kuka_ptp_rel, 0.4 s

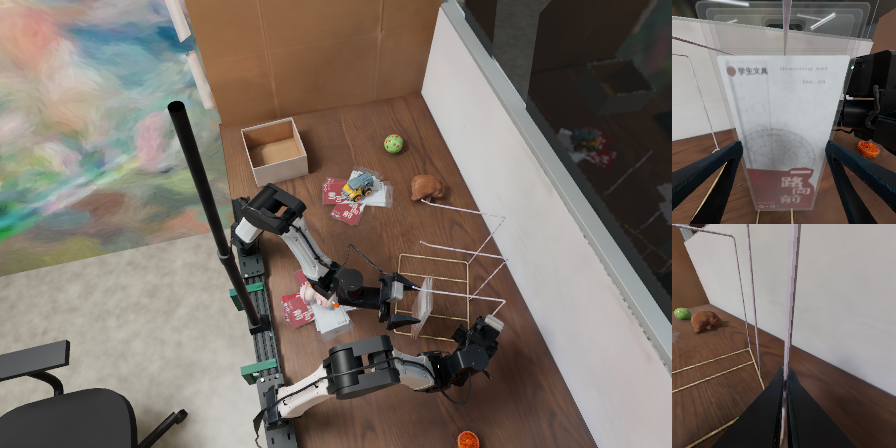R joints -4 126 72 42 -41 -7, 568 -175 149, 78 61 -16, 62 -79 -1, 3. L joints -52 114 54 58 -28 -1, 394 -106 192, 93 -38 -2, -38 -93 -1, 82. Camera 101 -458 1240, 13 51 -85, 97 -24 0

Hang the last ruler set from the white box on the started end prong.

R: GRIP(0.0)
L: PTP_REL {A1 0.17, A2 -0.12, A3 0.04, A4 -0.39, A5 0.48, A6 -0.18}
L: GRIP(91.0)
